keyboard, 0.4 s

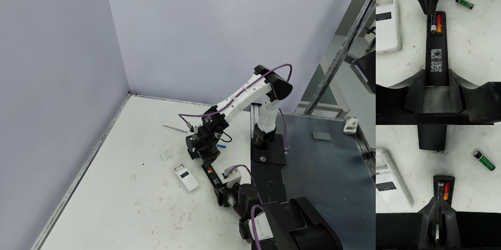R 84 776 504, -11 98 18, 91 3 42, 0. L 140 808 406, -38 38 84, 91 -1 41, 40. Camera 826, 1 73 68, 100 -1 0

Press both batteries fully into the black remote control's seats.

R> f1 L> x20
